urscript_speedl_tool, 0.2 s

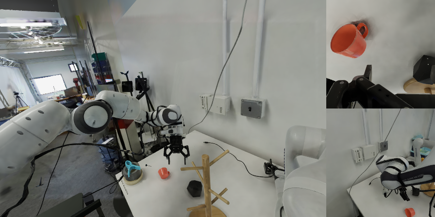R -5 554 598, -10 84 -54, 99 2 -16, 86. Camera 641, -5 32 94, 99 15 0

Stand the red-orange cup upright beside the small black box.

speedl(in_tool([0.052, -0.109, -0.030, -0.24, -0.25, -0.29]), a=5)
rq_move(0)
